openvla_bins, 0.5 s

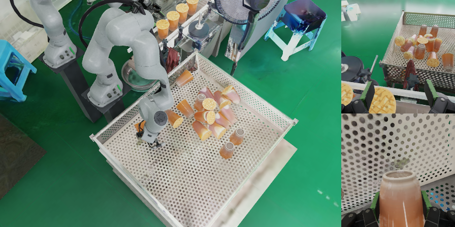R -146 120 1554, -29 30 91, -85 35 -39, 69. L -66 -578 1664, 75 64 14, -54 73 -42, 88. Camera 1399, 0 -47 -88

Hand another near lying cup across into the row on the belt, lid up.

148 85 133 144 123 130 82 136 138 118 124 138 135 255
